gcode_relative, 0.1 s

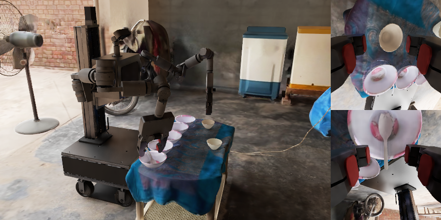R 349 -300 80, -31 31 -90, -72 -70 1, 96. L 550 367 110, 12 -44 -89, 16 -88 46, 106. Camera 941 -1677 878, -32 88 -34, 94 34 0

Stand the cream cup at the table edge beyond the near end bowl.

T1 G91 G1 X1.3 Y-1.8 Z5.0 A0.0 B0.0 C0.0 S105.6
